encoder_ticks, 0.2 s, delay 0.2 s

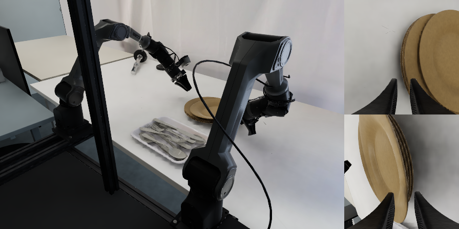R joints -2 120 -61 79 54 -39, 401 -145 72, 29 74 -61, -24 -57 -79, 23. L joints -7 128 -92 -57 53 48, 488 144 77, 26 -66 -71, -42 -74 53, 14. Camera -320 -487 510, 65 58 -49, 67 -74 0
2025,3415,1354,2944,2663,1603,23,1966,3508,1002,1402,2653,2591,14

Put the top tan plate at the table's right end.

2044,3441,1346,2976,2642,1589,23,1966,3508,1002,1401,2653,2591,15
